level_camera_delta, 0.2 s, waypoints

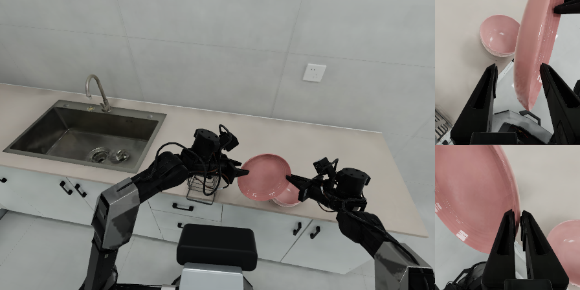R 244 597 413, -63 30 71, 78 24 58, 5. L 89 566 424, 82 48 31, 46 -24 -86, 39. Camera 876, 2 74 68, 100 -2 0

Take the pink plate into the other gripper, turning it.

R500500500500500500495 L516508505500500500495
